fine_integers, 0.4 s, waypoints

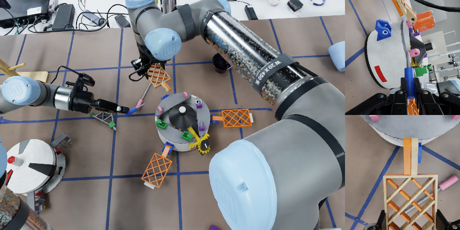R 661 67 131, 0 0 -100, -50 86 0, 66. L 512 169 127, -16 -96 -25, -33 -18 92, 13. Camera 171 -8 803, 42 2 -91, -4 -100 -4
66079,6733,13146,8170,-30325,-21,6572,51235,16919,12719,17717,-4213,1016,1308

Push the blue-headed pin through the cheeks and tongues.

66157,7851,9049,8276,-30314,-24,2569,51232,16929,12762,17713,-4199,1004,2
